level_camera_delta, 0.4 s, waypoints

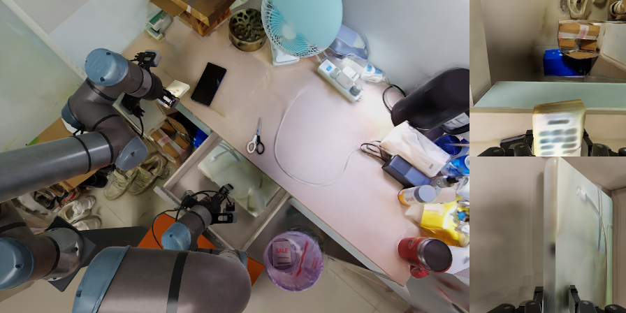R -25 953 98, 44 74 52, 48 -68 56, 28. L -211 784 389, 22 94 26, -76 0 65, 48. Camera 874, 0 97 23, 100 0 0

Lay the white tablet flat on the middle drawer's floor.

R499509496498500501472 L500500500500500500460
